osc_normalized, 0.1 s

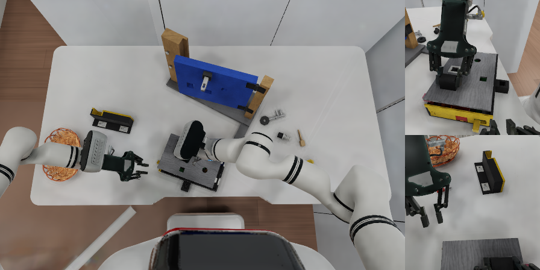R 316 81 82, 21 56 -80, 94 -35 1, 32. L 249 193 85, -7 -74 -67, -100 10 0, 17. Camera 147 19 872, 25 -1 -97, -2 -100 1

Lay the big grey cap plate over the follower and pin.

[0.002, -0.005, -0.018, 0.000, 0.000, 0.000, 1.00, 0.000, 0.000, 0.000, 0.000, 0.000, 0.000, 0.47]
